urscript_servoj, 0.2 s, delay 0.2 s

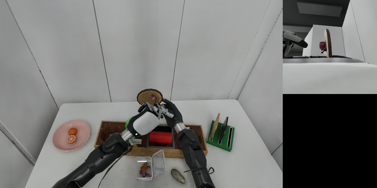R joints -33 -4 4 19 32 14 5, 592 -45 247, 12 67 73, 99 -14 -3, 5, tips -56 139 170, -51 167 164, -41 122 106, -58 127 97, -85 124 93. L joints -40 22 -43 -1 113 8 11, 536 -15 275, 98 -14 -11, -7 -86 51, 29, tips -5 128 185, -6 177 180, 5 124 115, 24 129 113, 45 130 116. Camera 13 36 834, 74 -1 -68, -2 -100 -1
servoj([-0.5692, -0.0722, 0.0620, 0.3269, 0.5519, 0.2472, 0.0908]) # right
rq_move(241) # right
set_thumb([-0.056, 0.139, 0.170]) # right
set_index([-0.051, 0.167, 0.164]) # right
set_middle([-0.041, 0.122, 0.106]) # right
set_ring([-0.058, 0.127, 0.097]) # right
set_little([-0.085, 0.124, 0.093]) # right
servoj([-0.7000, 0.3818, -0.7583, -0.0096, 1.9737, 0.1430, 0.1932]) # left
rq_move(177) # left
set_thumb([-0.005, 0.128, 0.185]) # left
set_index([-0.006, 0.177, 0.180]) # left
set_middle([0.005, 0.124, 0.115]) # left
set_ring([0.024, 0.129, 0.113]) # left
set_little([0.045, 0.130, 0.116]) # left

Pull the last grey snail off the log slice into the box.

servoj([-0.5726, -0.1094, 0.1319, 0.3241, 0.6156, 0.2223, 0.0402]) # right
rq_move(255) # right
set_index([-0.051, 0.167, 0.163]) # right
servoj([-0.7303, 0.3712, -0.7642, -0.0396, 2.0754, 0.0782, 0.1273]) # left
rq_move(160) # left
set_thumb([-0.005, 0.129, 0.185]) # left
